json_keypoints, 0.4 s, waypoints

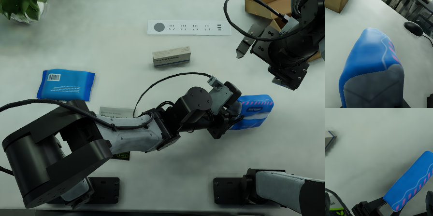R 272 -210 226, 21 13 -97, -53 -82 -22, 98. L 194 -184 107, 21 -89 -39, -80 -39 46, 26. Camera 2 2 717, 32 1 -95, 0 -100 -1
{"right": {"points": [247.2, -225.9, 342.1, 302.9, -162.0, 238.7, 240.9, -258.9, 212.7]}, "left": {"points": [168.0, -76.3, 154.6, 175.4, -192.6, 117.9, 211.9, -174.7, 97.1]}}

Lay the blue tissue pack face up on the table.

{"right": {"points": [247.3, -226.2, 342.3, 303.1, -162.1, 239.0, 240.9, -259.1, 212.8]}, "left": {"points": [165.6, -91.0, 152.1, 166.9, -202.3, 106.2, 169.1, -193.2, 88.5]}}
